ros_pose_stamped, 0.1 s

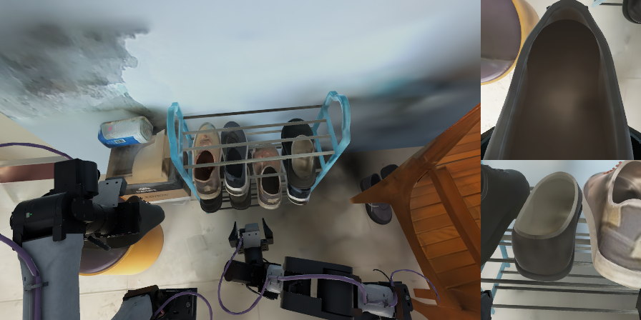R 229 36 416, 95 6 -30, 9 -99 8, 90. L 197 349 676, 14 4 -99, 10 -99 -2, 69. Camera 78 56 1276, 42 0 -91, -3 -100 -2
right_pose: {position: {x: 0.2295, y: 0.0361, z: 0.4156}, orientation: {x: 0.804, y: 0.058, z: 0.591, w: 0.005}}
right_gripper: {position: 0.0896}
left_pose: {position: {x: 0.1974, y: 0.3485, z: 0.6759}, orientation: {x: -0.996, y: -0.051, z: -0.069, w: 0.015}}
left_gripper: {position: 0.0687}

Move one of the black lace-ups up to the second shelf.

right_pose: {position: {x: 0.2331, y: 0.0617, z: 0.4117}, orientation: {x: 0.779, y: 0.030, z: 0.627, w: -0.015}}
left_pose: {position: {x: 0.1979, y: 0.3451, z: 0.6837}, orientation: {x: -0.997, y: -0.033, z: -0.071, w: 0.004}}
left_gripper: {position: 0.0278}
